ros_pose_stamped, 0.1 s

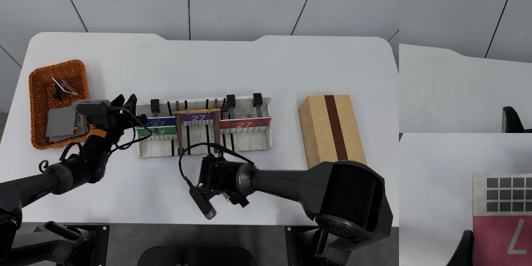R 160 -91 94, 13 -26 -96, 82 57 -5, 71. L 348 188 219, 93 -21 -31, -13 -96 26, 29. Camera -5 3 877, 37 -1 -93, 0 -100 1
right_pose: {position: {x: 0.1597, y: -0.0907, z: 0.0939}, orientation: {x: 0.454, y: 0.878, z: -0.088, w: 0.119}}
right_gripper: {position: 0.0710}
left_pose: {position: {x: 0.3482, y: 0.1877, z: 0.2192}, orientation: {x: 0.808, y: 0.023, z: 0.570, w: 0.146}}
left_gripper: {position: 0.0291}

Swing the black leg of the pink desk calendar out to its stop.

right_pose: {position: {x: 0.1675, y: -0.0862, z: 0.0905}, orientation: {x: 0.373, y: 0.906, z: -0.075, w: 0.187}}
right_gripper: {position: 0.0306}
left_pose: {position: {x: 0.3482, y: 0.1877, z: 0.2193}, orientation: {x: 0.808, y: 0.023, z: 0.570, w: 0.146}}
left_gripper: {position: 0.0296}
